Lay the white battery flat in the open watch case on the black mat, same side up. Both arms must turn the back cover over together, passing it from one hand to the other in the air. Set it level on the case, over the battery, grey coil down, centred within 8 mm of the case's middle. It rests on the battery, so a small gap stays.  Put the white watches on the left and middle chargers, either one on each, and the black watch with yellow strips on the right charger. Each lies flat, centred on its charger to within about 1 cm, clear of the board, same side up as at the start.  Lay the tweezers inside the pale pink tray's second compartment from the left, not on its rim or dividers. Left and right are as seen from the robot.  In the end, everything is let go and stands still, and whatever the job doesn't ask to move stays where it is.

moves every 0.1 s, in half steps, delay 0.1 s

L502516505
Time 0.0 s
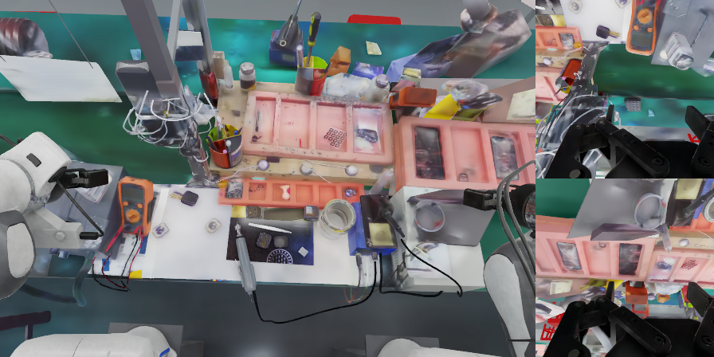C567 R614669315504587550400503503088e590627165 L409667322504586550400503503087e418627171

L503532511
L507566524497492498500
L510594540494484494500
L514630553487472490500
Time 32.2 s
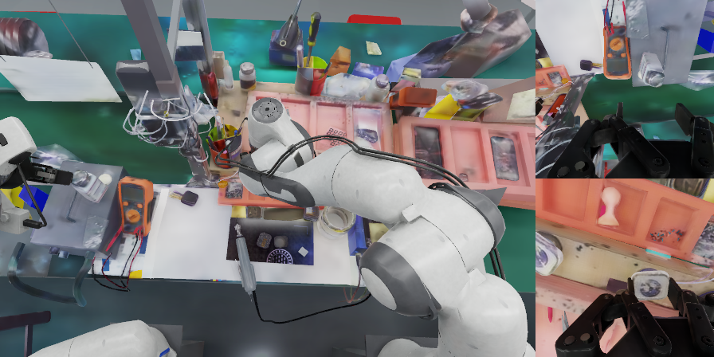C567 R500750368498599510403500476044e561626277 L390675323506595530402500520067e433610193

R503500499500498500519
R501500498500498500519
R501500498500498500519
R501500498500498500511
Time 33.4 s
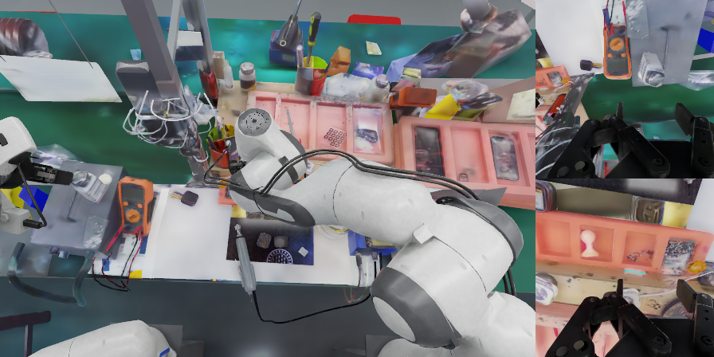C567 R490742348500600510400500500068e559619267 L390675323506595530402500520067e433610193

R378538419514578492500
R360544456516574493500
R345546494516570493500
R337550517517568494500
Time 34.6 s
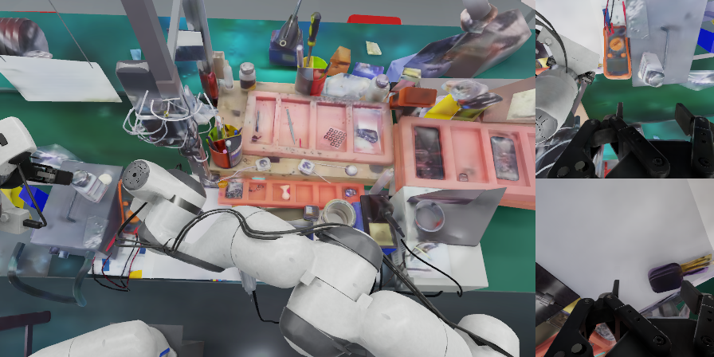C567 R444761339515598515427501568076e528654265 L390675323506595530402500520067e433610193

R483524534508512502500
R486520529506508501500
R489514524506506501500
R491512520504506500500
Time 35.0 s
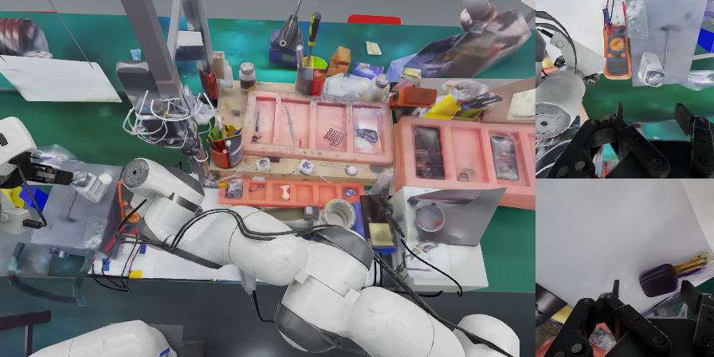C567 R443765342515598516428500570076e527660267 L390675323506595530402500520067e433610193

R491508516504506500500
R493506512504506500500
R492504510504504500500
R493502508504504500500
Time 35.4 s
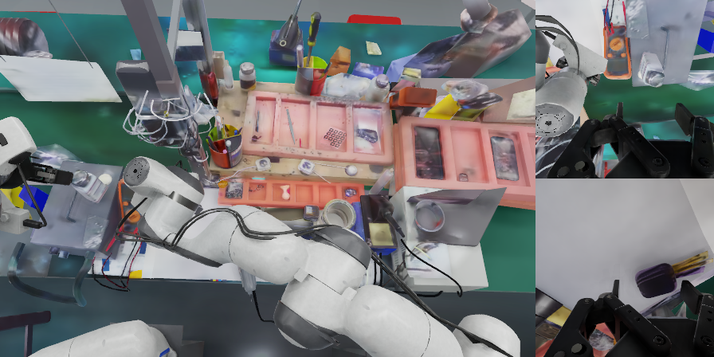C567 R443766343516598516429500570076e527663268 L390675323506595530402500520067e433610193

R493500508504504500500
R493500508504504500500
R494502506504504500500
R497502505
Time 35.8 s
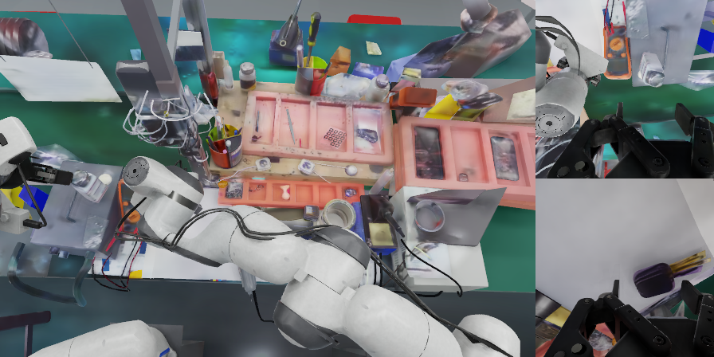C567 R443766344515597516429499571076e527663268 L390675323506595530402500520067e433610193

hold
hold
hold
hold
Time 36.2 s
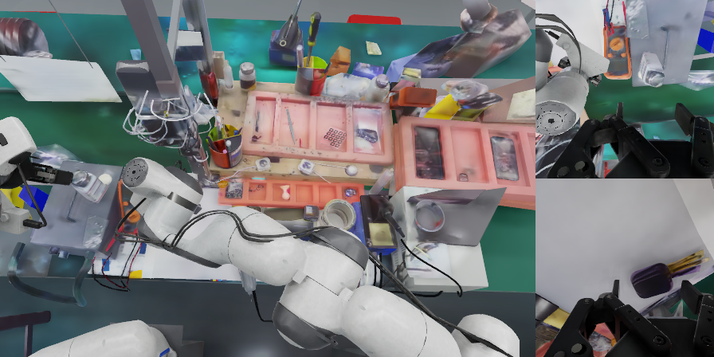C567 R442766344516597518430498571076e526665268 L390675323506595530402500520067e433610193

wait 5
R498506499
R496512500
R496514500
R495516502
R495514502
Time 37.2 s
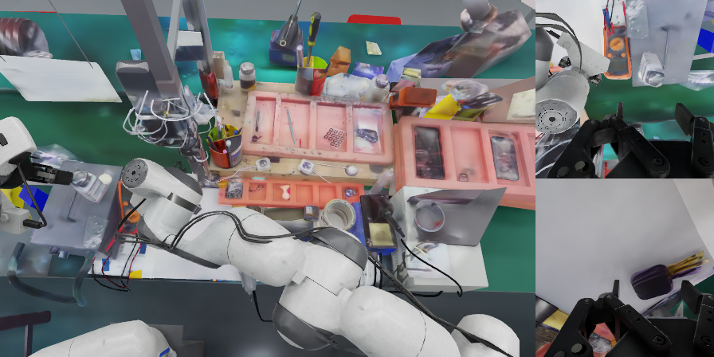C567 R442767344516597518430498572076e526665268 L390675323506595530402500520067e433610193

R495508502
R495504502
R496502503
R496502503
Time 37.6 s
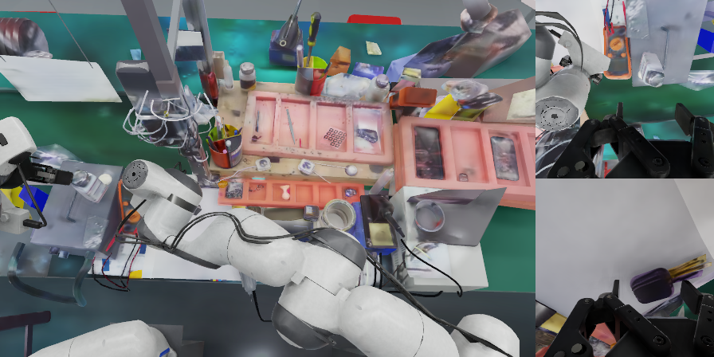C567 R442768344516597518430498571076e526666268 L390675323506595530402500520067e433610193

R496502503
R497502501500500500460
R499502502500500500460
R499502502500500500460
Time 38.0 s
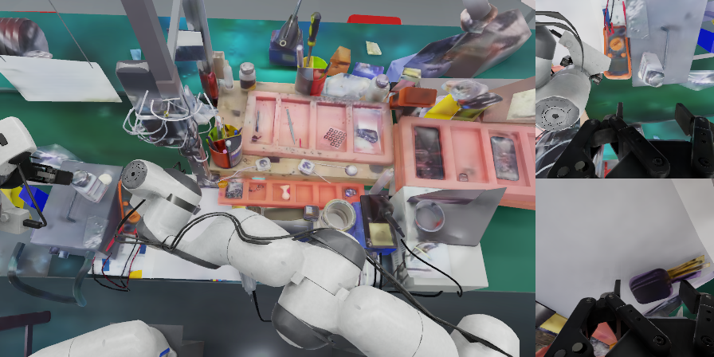C567 R441768344516597518430498571062e526667268 L390675323506595530402500520067e433610193

R501500503500500500460
R502500501500500500460
R502500501500500500460
R499484493500500500460
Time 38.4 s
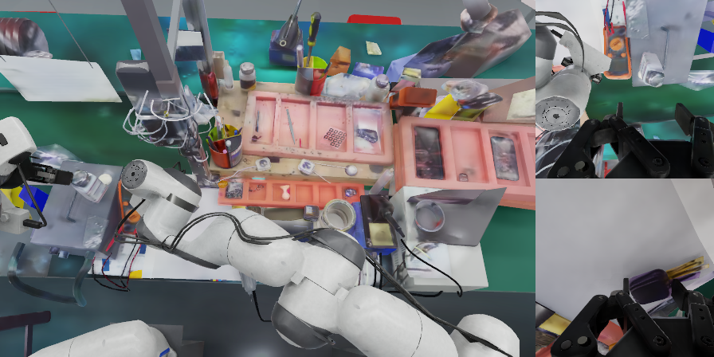C567 R441768345516597518430498571054e526668268 L390675323506595530402500520067e433610193

R497470485
R501434469
R507402454500496500490
R553384442498492499490
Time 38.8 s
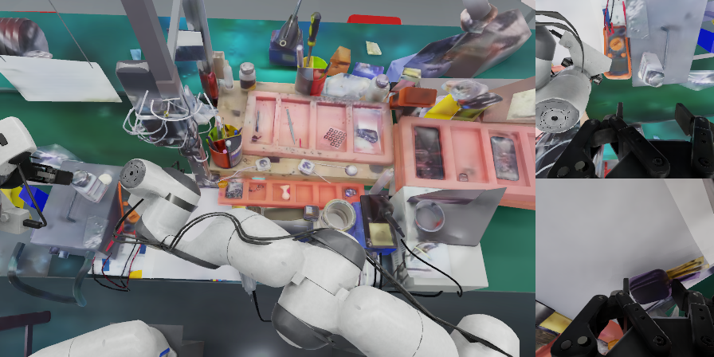C567 R440765344515597518430497571054e526665267 L390675323506595530402500520067e433610193

R602378435497490496490
R655402444497486496490
R691426453499482497490
R719454455499478497490
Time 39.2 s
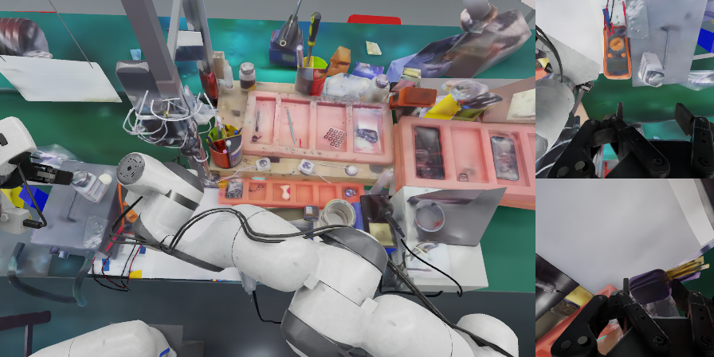C567 R446749341514597519429497570054e531646263 L390675323506595530402500520067e433610193

R737478448497476496490
R741494449496474495490
R730490452497472498490
R716482464496472503490
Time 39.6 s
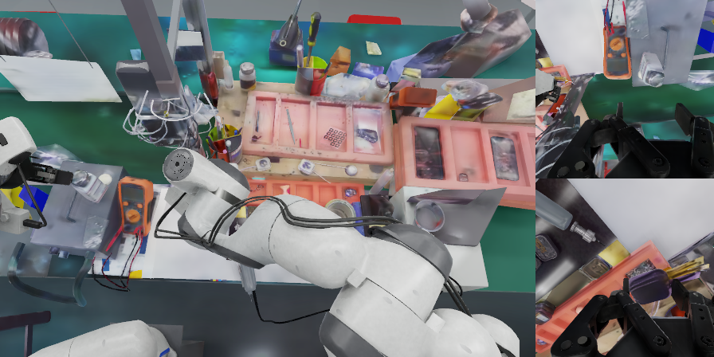C567 R475745342515597519424499565054e544626260 L390675323506595530402500520067e433610193

R705476472498472503490
R699476484500472504490
R693478490500472504490
R686484498500472504490
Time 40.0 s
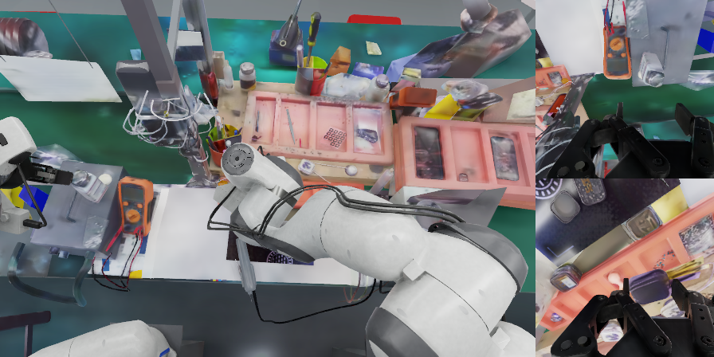C567 R503744345514597519419500559054e558614258 L390675323506595530402500520067e433610193

R681488504502472505490
R673490509502472505490
R670492512502472505490
R658494512502474505490
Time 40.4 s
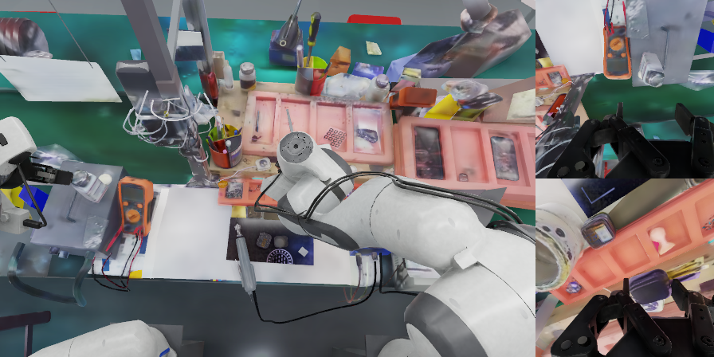C567 R531742352512597520415500552054e570609258 L390675323506595530402500520067e433610193

R649494512503476504490
R626500508503478504490
R603504504502480505490
R576510499502482505490
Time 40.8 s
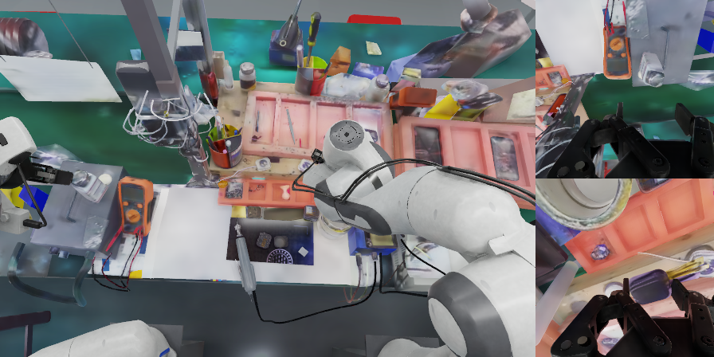C567 R555742360512597521412500547054e577608260 L390675323506595530402500520067e433610193

R557516497502484505490
R540522495502486505490
R528526495502486505490
R517530494500488504490
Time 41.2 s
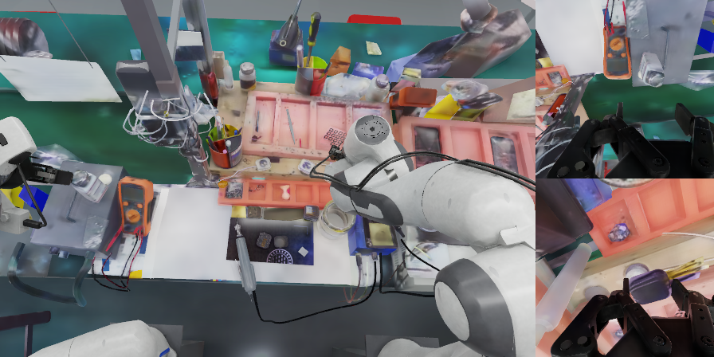C567 R565743364510597521410500544054e580608262 L390675323506595530402500520067e433610193

R510528494501488503490
R503526495503488504490
R499522497503490504490
R497518498503490504490
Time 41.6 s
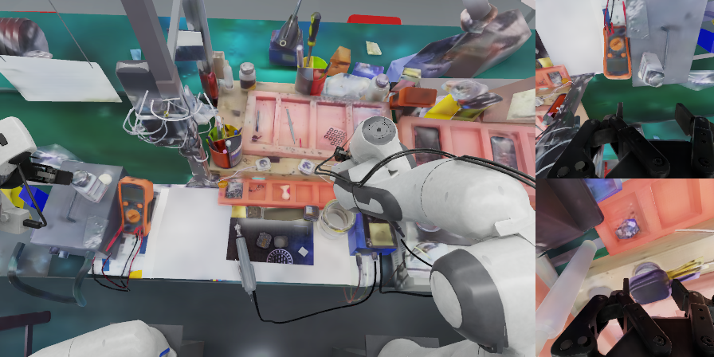C567 R569747364509597521409500542054e580609264 L390675323506595530402500520067e433610193

R497514498503492502490
R495510497503492502490
R491506495505492503490
R491504495505492503490
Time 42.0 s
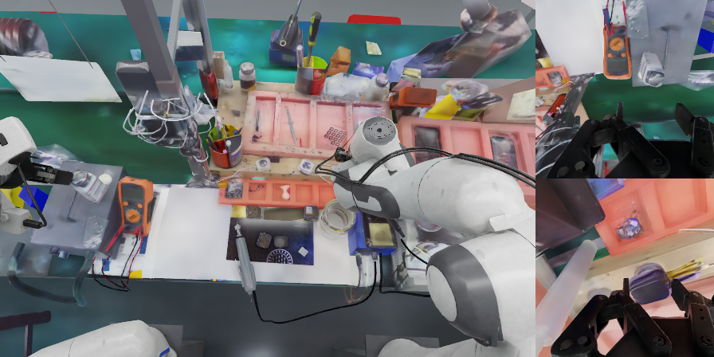C567 R570749365510597520409500542054e579610266 L390675323506595530402500520067e433610193

R491502495504492505490
R491502495504492505490
R493502492503492504490
R494502490502494501490
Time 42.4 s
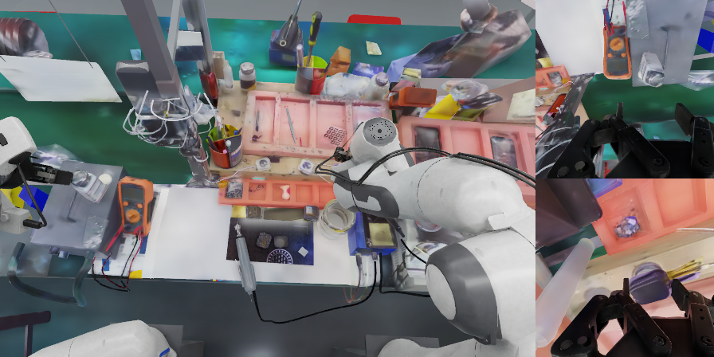C567 R569749366508597522408499540054e579611266 L390675323506595530402500520067e433610193

R497500489
R500500488
R500498488
R500498491
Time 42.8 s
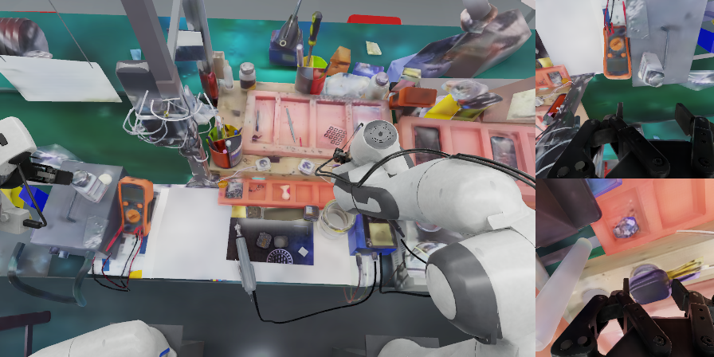C567 R568750365507597523408498538054e579611266 L390675323506595530402500520067e433610193

R499496493
R500494496
R500494496
R500494496
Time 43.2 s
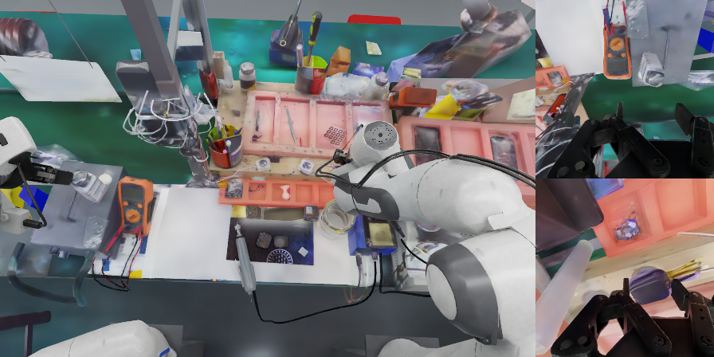C567 R569750365507597522408498538054e580610266 L390675323506595530402500520067e433610193

R500496496
hold
hold
hold
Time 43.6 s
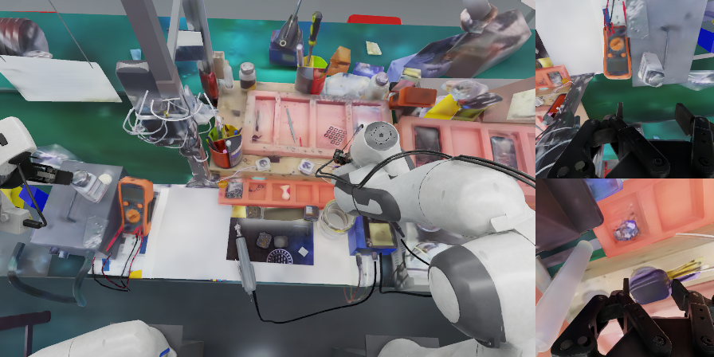C567 R568749364507597523408498538054e580610265 L390675323506595530402500520067e433610193

R504502500
R503502502
R503500502
hold
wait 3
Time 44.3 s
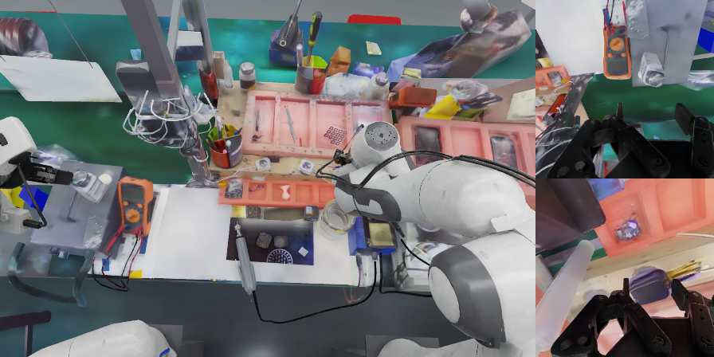C567 R569749364507597522407498538054e580610265 L390675323506595530402500520067e433610193

hold
hold
hold
hold
R500500504502502501514
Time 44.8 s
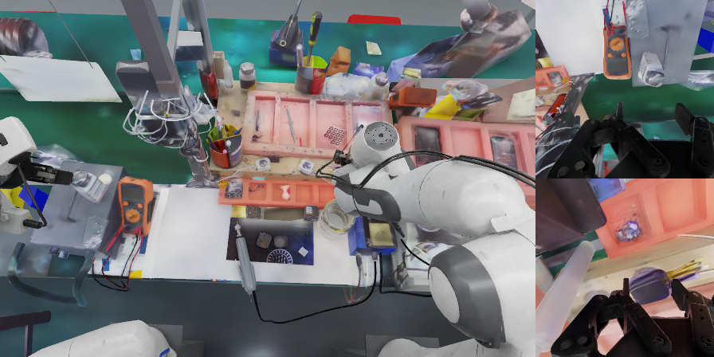C567 R569749364508597522407499538054e580610265 L390675323506595530402500520067e433610193

R500500504502502501511
R499500502500500500511
hold
R495484493
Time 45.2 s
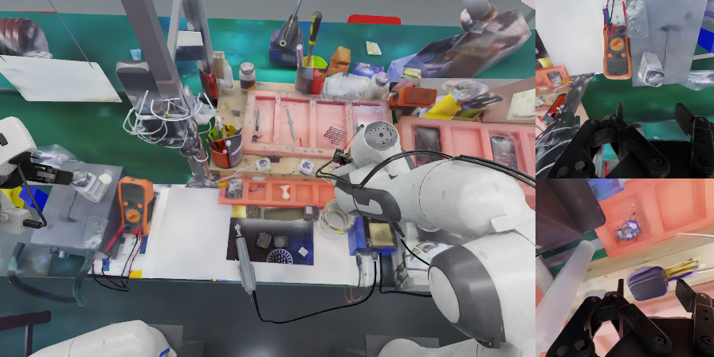C567 R569749364508597522408498538066e580610265 L390675323506595530402500520067e433610193

R493470484
R470448458496504503500
R452432434495508504500
R417434402494510506500
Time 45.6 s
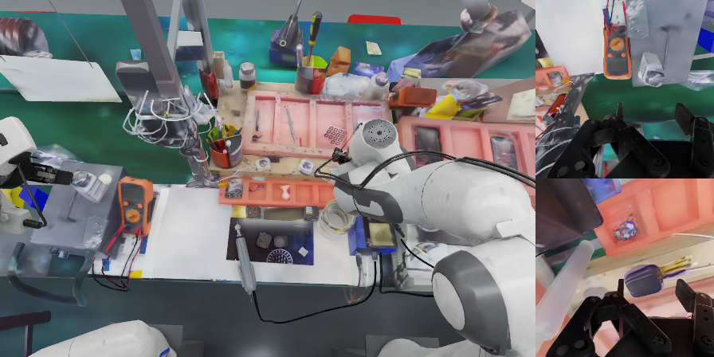C567 R565744362508597521408499540066e581608261 L390675323506595530402500520067e433610193

R394442377493512508500
R381456361491514509500
R374468357488514509500
R375480355488514509500
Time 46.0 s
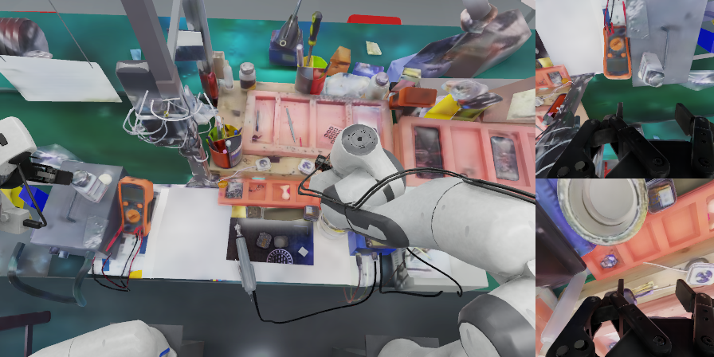C567 R550737349507598518411498545066e583603252 L390675323506595530402500520067e433610193

R378488357488516509500
R391508350485520510495
R401524344483524511495
R441558351481524510500
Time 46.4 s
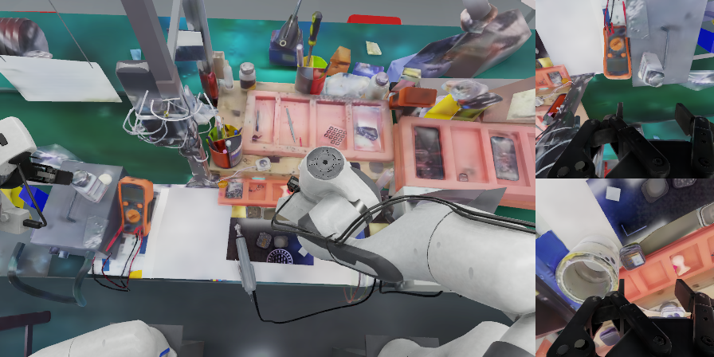C567 R531735329505599512415498552062e584601244 L390675323506595530402500520067e433610193

R478586358481524510500
R510600387484520507500
R522606416491516509500
R519600444495512509500
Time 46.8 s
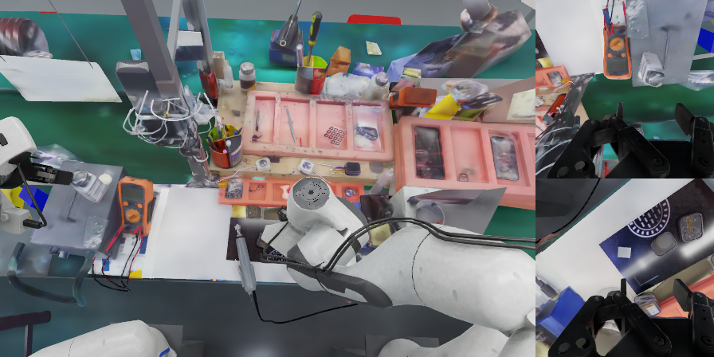C567 R527745310504600503420502561060e581601243 L390675323506595530402500520067e433610193

R513592464495510509500
R508578477498508508500
R504568489499506506500
R503556495499504506500
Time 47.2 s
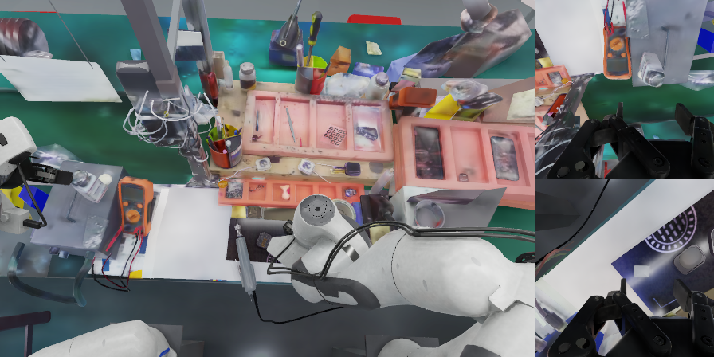C567 R530757304503600500424502565060e576603247 L390675323506595530402500520067e433610193

R504550497499502506500
R502542501501500507500
R501536503502498505500
R501530503502498505500
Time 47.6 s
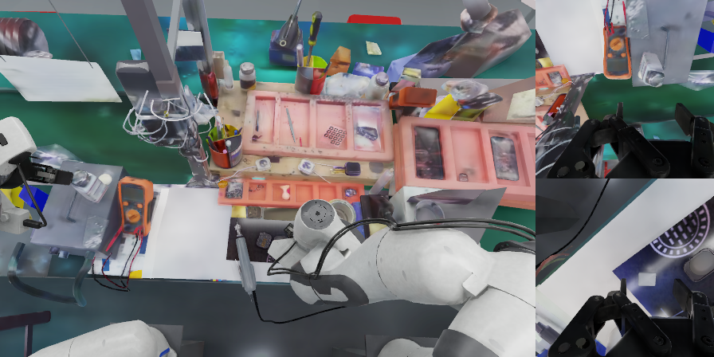C567 R530763303503600499425503566060e572606251 L390675323506595530402500520067e433610193

R501526503502498505500
R498520503502498505500
R498516503502498505500
R498512503502498505500
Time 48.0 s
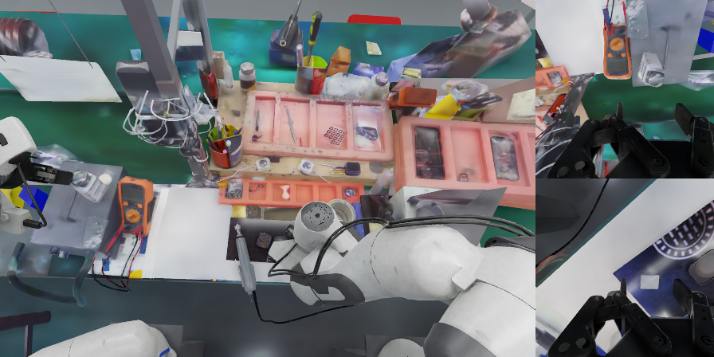C567 R531765303503600499425503566060e571607252 L390675323506595530402500520067e433610193

R497510505501498507500
R497510505501498507500
R497510505502498505500
R500510504
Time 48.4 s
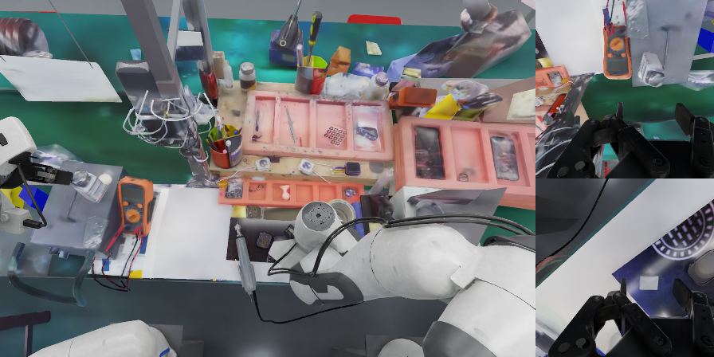C567 R530766303502600499425502566060e571607253 L390675323506595530402500520067e433610193

R500508500
R499504497
hold
hold
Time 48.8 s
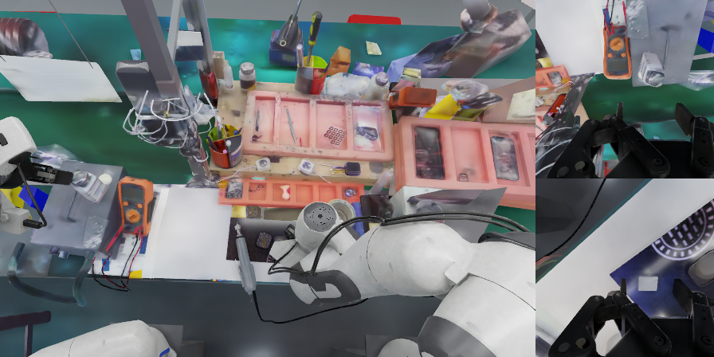C567 R530767304501600499424501565060e570608254 L390675323506595530402500520067e433610193

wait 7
R503500499
R503502499
R502504501
R502506501
R501504503
R499504502
R499504502
R499504502
R499504502
R499504502
R499504502500500500460
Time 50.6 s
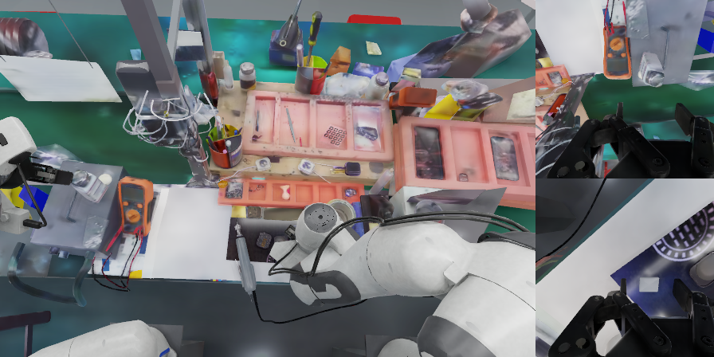C567 R530767303500600500424501565060e570608254 L390675323506595530402500520067e433610193

R499504502500500500460
R500504500500500500460
R500504500500500500460
R500502500500500500464
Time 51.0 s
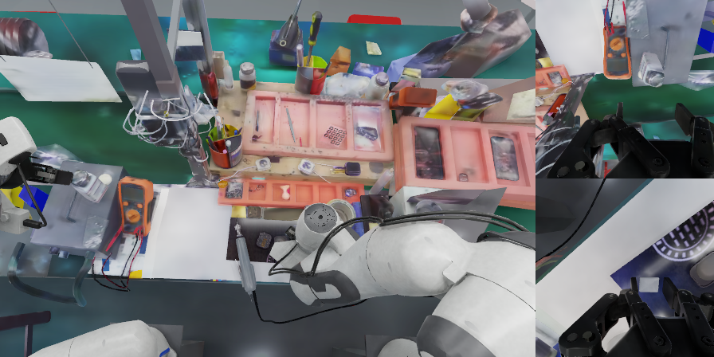C567 R530768303500600500424500565031e570608254 L390675323506595530402500520067e433610193

R499502502500500500475
R499486502500498500478
R499468502500498500478
R473446508500484500478
R449424513500472500490
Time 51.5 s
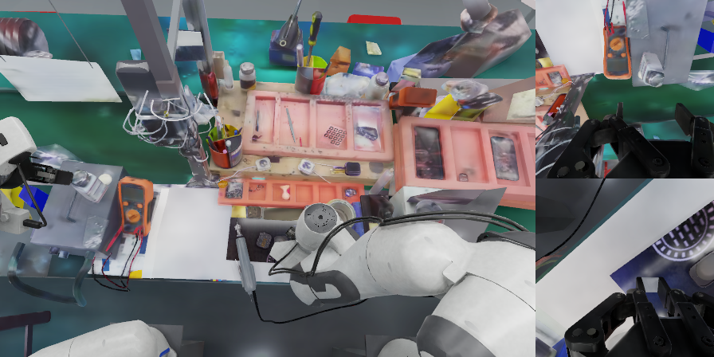C567 R530767304500600500424500565023e570608254 L390675323506595530402500520067e433610193

R416428520498464499490
R392438525499460497490
R392460525497464496490
R401482525497468494490
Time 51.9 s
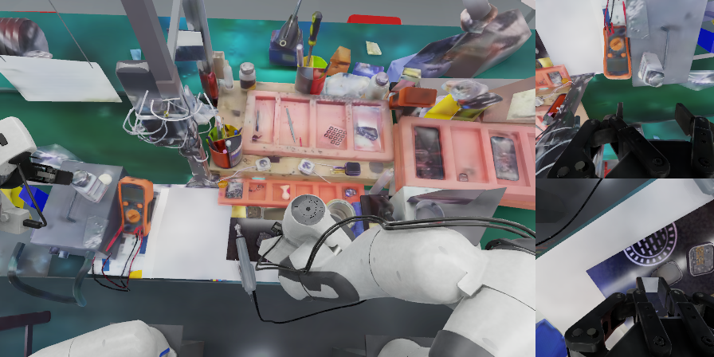C567 R518759307497600501415497552023e571606251 L390675323506595530402500520067e433610193

R420502524498472492490
R434514525498474492490
R449522522498478492490
R458524518498480492490
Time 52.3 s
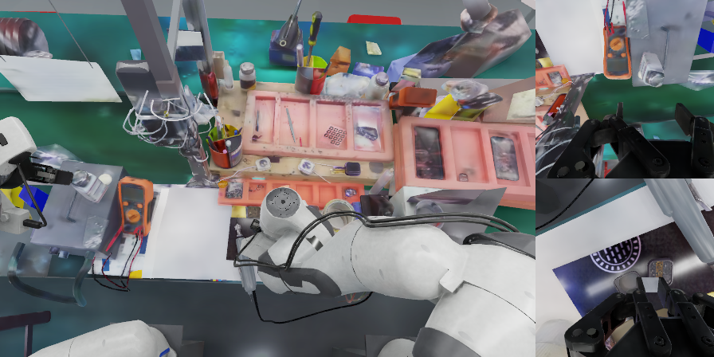C567 R506757309496600501409496540023e567609254 L390675323506595530402500520067e433610193

R472522514498482492490
R481522510498486492490
R489518508499490493490
R493516508499492493490
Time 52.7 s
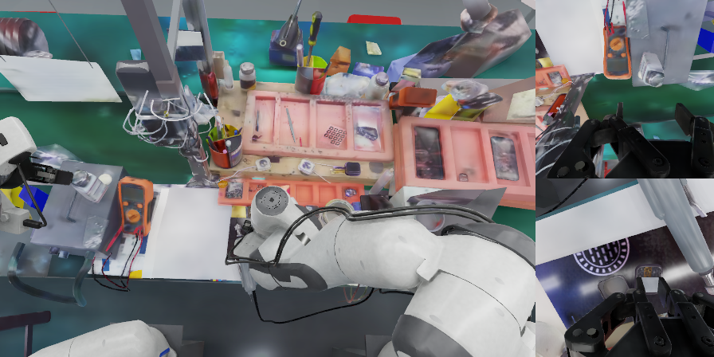C567 R501762311497600500406497534023e562612257 L390675323506595530402500520067e433610193

R496512507499494493490
R496510507501496494490
R496506507501496494490
R496500507503496495490
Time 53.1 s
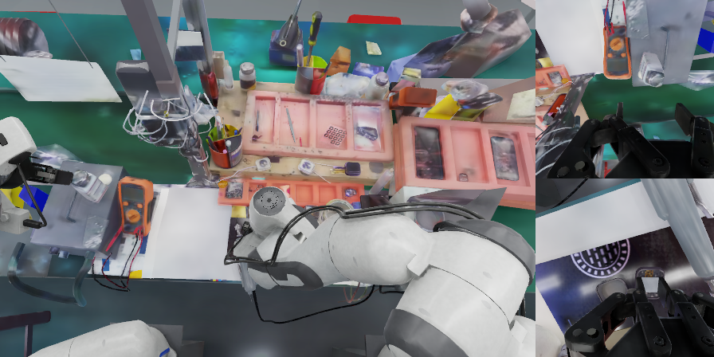C567 R501764310498600499405499532023e561613259 L390675323506595530402500520067e433610193

R495498509
R495496509
R495496509
R495496509
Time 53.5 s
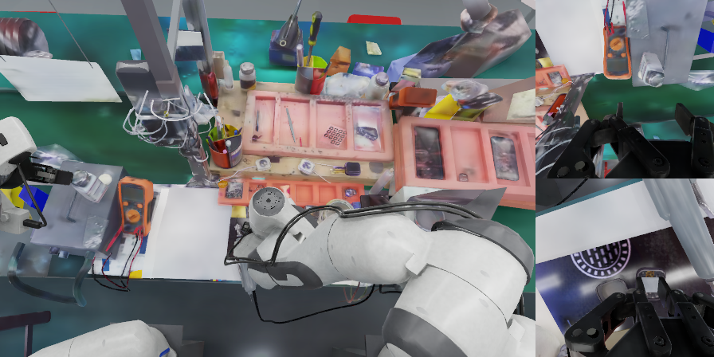C567 R501765311498600499405499532023e560614259 L390675323506595530402500520067e433610193

R496496507
R500498504
hold
R505500498
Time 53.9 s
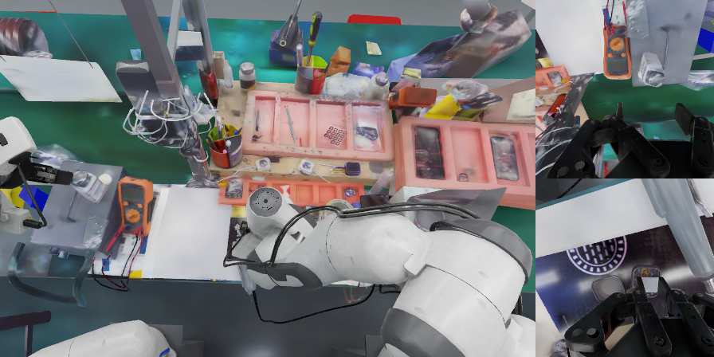C567 R500764312499600501405499530023e560614259 L390675323506595530402500520067e433610193

R505500498
R503498499
hold
hold
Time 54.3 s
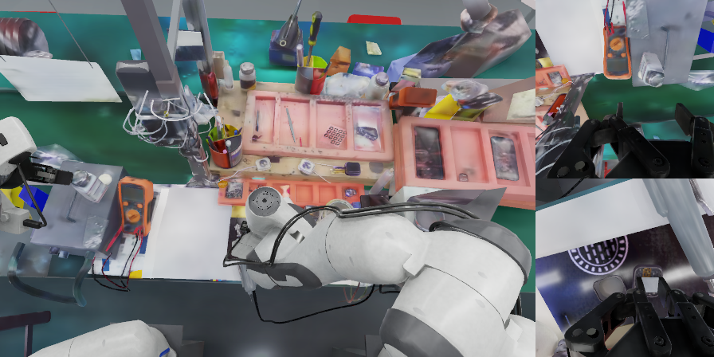C567 R501764312500600500405500531023e560614259 L390675323506595530402500520067e433610193

hold
hold
R501498498500500500518
R501498498500500500518
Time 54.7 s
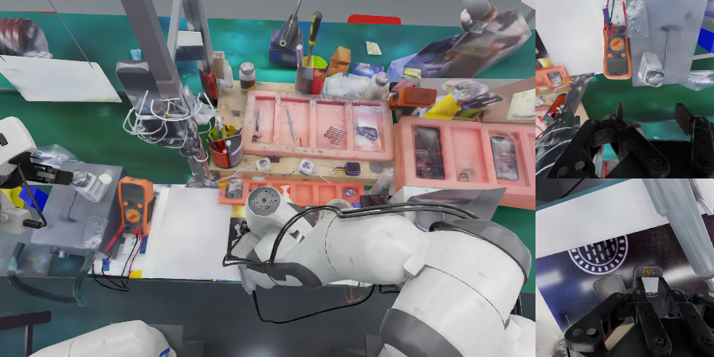C567 R501764312500600500405500531023e560614259 L390675323506595530402500520067e433610193

R501498498500500500518
R501498498500500500510
R503484499500504500500
R503468499500506500500
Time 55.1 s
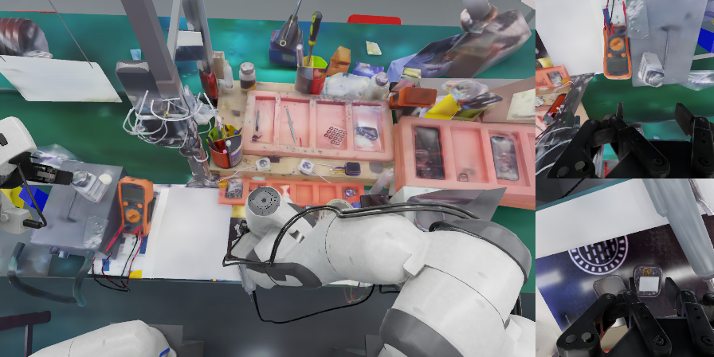C567 R501764312500600500405500531041e560614259 L390675323506595530402500520067e433610193

R510460499499526502505
R515456497499544502505
R526462494499564502508
R534472489499578502500
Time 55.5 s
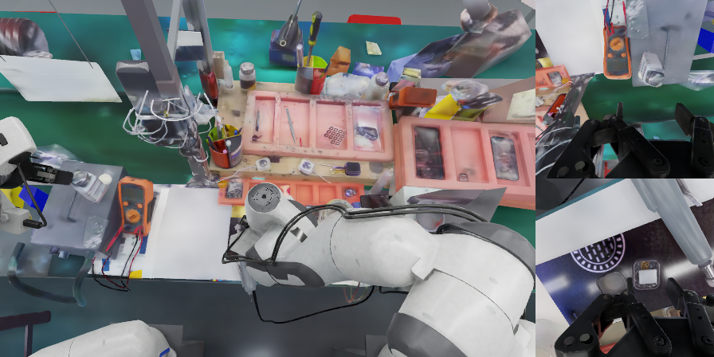C567 R501760313501600500410501544046e561612257 L390675323506595530402500520067e433610193

R542484482499586502507
R548492479498590503500
R549500477498590503506
R546504480498588503500
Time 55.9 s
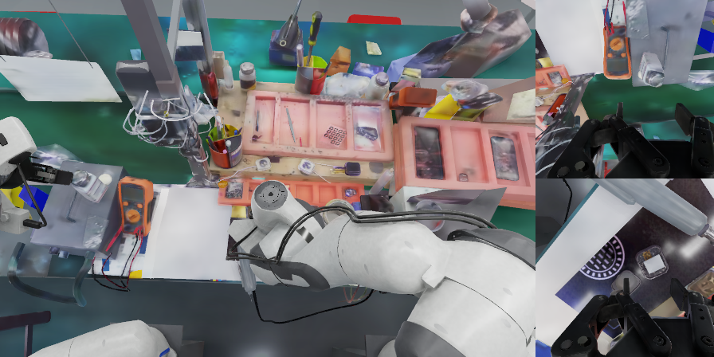C567 R506759313502600500436501577054e563610255 L390675323506595530402500520067e433610193

R537506482500580504505
R528508486502570505500
R520510488502558508500
R515512490502550508500
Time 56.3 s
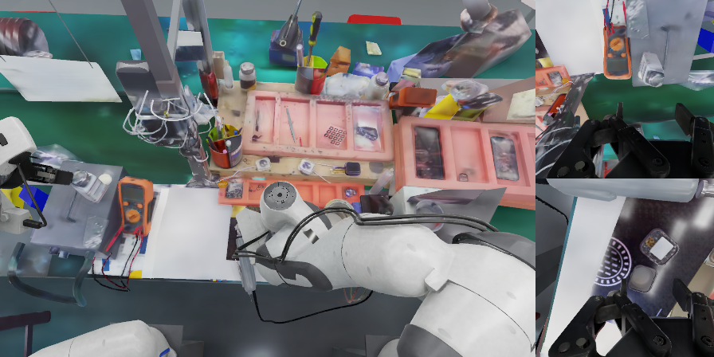C567 R512760312504600498470503595059e564610254 L390675323506595530402500520067e433610193

R511512492503540506500
R509514496503534506500
R505518496505526507505
R504524497505520507505
